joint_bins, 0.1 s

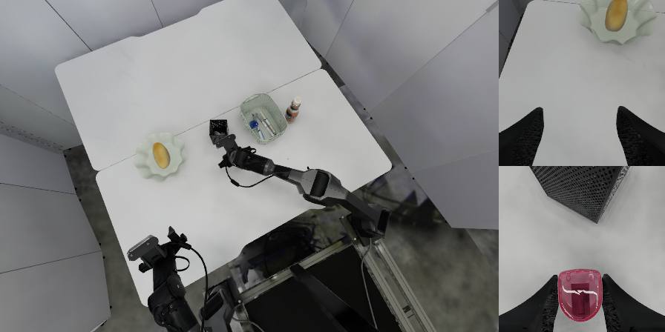R joints 41 149 -133 -15 60 41, 466 47 47, 39 5 -92, 11 -99 -1, 35. L joints 14 56 -39 -5 35 6, 266 366 221, 64 12 -76, 19 -98 0, 64. Camera 204 111 924, 21 -12 -97, -43 -90 2

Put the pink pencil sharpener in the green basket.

128 129 127 128 128 128 0 128 128 128 128 128 128 164
